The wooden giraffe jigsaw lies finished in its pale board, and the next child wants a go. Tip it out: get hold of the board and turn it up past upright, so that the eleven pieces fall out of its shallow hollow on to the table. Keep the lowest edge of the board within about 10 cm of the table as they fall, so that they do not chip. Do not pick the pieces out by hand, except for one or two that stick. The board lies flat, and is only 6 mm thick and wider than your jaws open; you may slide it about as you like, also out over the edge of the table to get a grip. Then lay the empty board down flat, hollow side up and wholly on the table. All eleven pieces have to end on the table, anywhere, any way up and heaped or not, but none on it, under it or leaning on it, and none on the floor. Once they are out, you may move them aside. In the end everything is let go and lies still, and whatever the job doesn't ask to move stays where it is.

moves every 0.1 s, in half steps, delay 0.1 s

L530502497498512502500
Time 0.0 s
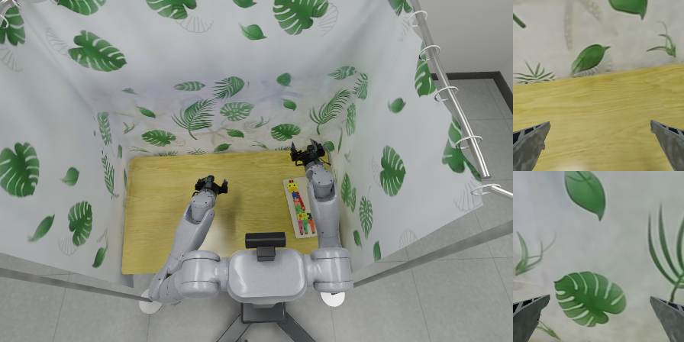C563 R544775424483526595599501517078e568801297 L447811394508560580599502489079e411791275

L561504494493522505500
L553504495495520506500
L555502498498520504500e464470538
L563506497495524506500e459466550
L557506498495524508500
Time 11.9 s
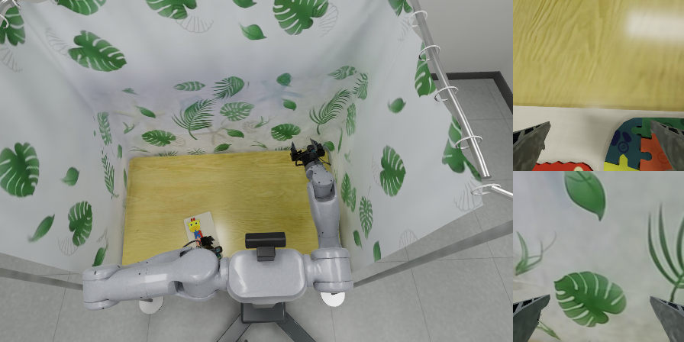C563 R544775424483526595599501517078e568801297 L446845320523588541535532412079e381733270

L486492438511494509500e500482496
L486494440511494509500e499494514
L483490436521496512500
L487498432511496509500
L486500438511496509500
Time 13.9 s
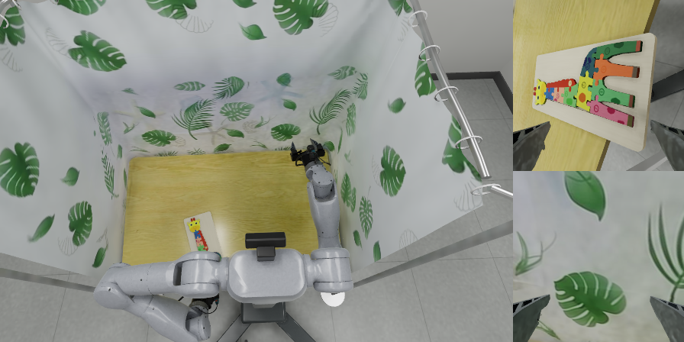C563 R544775424483526595599501517078e568801297 L436838288496566575531572438079e384751271

hold
hold
L496506477513498509461
L494512457526494517461
L490528441532488523474e562524311
L477540427535484530493e588528296
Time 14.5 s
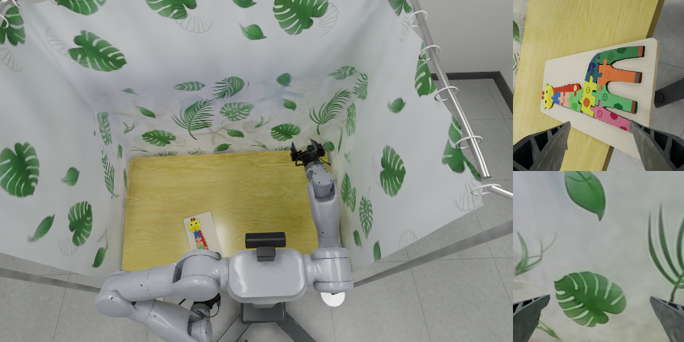C563 R544775424483526595599501517078e568801297 L439839288496557582529579447041e389755260

L463552430536480536500e609532300
L458558437534478536500e627534326
L470552463527480527500
L485542494528486521500
L488534515528488519500
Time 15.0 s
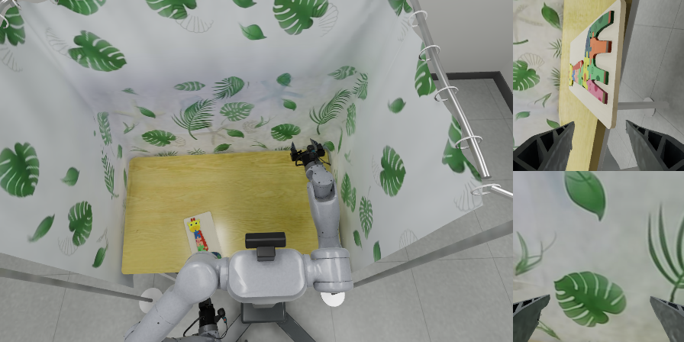C563 R544775424483526595599501517078e568801297 L435850279476525594513597478040e413765229

L483530524528486521500
L483518530524488517500
L479512526517488512500
L486508523513492509500
L490506517509494507500
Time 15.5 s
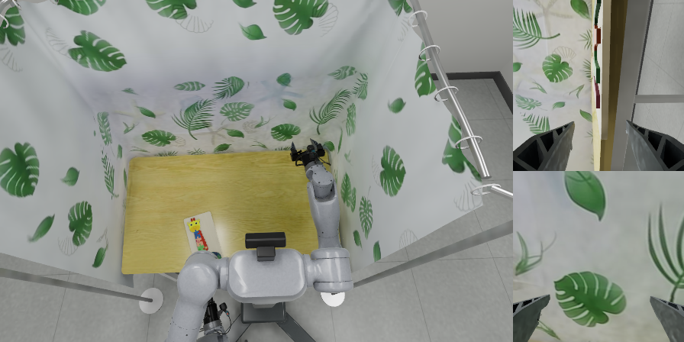C563 R544775424483526595599501517078e568801297 L432854286468503595501600497040e435775222

L491502513506496503500
L493500513
L496500516e525498493
L496500516e529498491
L489500511
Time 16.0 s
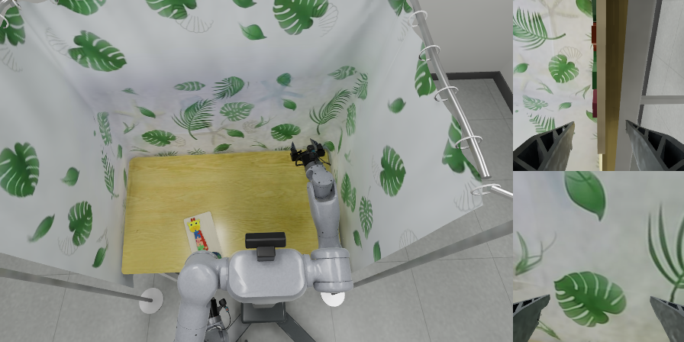C563 R544775424483526595599501517078e568801297 L430854289467500594500600500040e440777222

L495500510
L499498506
L500498504e510498497
Le510498497
hold
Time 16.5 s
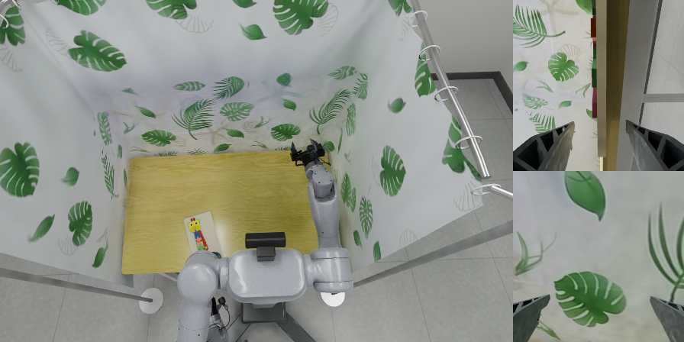C563 R544775424483526595599501517078e568801297 L429854290467500594500600500040e442777222

hold
hold
hold
hold
L500500500500500500460
L500500500500500500460
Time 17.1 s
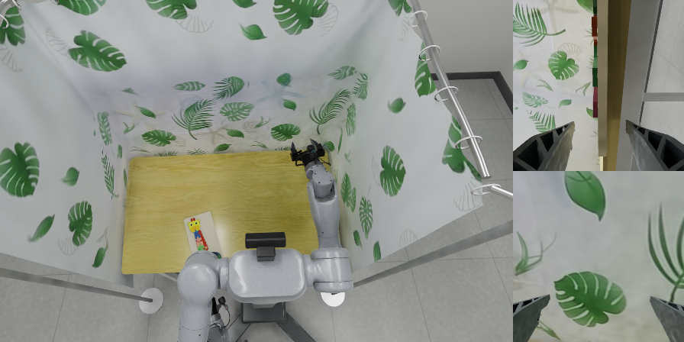C563 R544775424483526595599501517078e568801297 L429854291466500594500600500026e443776222

L500500500500500500475
L500500500500500500495
L500500500500500500495
L500500500500500500495
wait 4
L501480506500504500495
L505458511498508500495
L510440535498520502495
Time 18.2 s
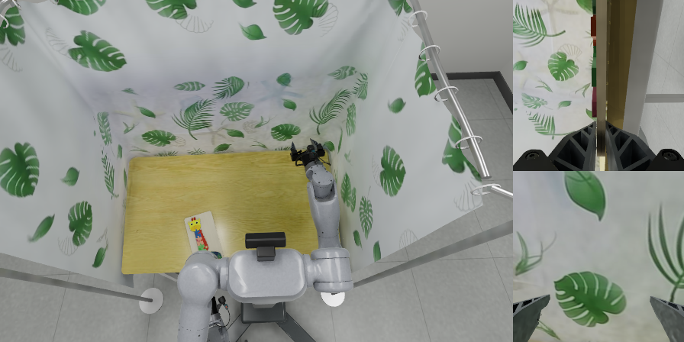C563 R544775424483526595599501517078e568801297 L430851292468501595500600499006e440773220

L518434558498528502495
L519446568500530500495e447458492
L519462568498526500495e454474501
L513468568498524502495
L510476541502516500495
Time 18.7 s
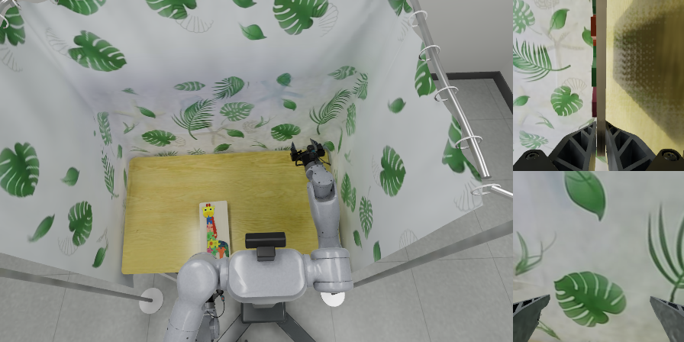C563 R544775424483526595599501517078e568801297 L434841306489505599500600495006e430764218

L512482543502516500495
L518488558498522500495
L520478575500526500495
L511484545502516502495
L511486545502516502495
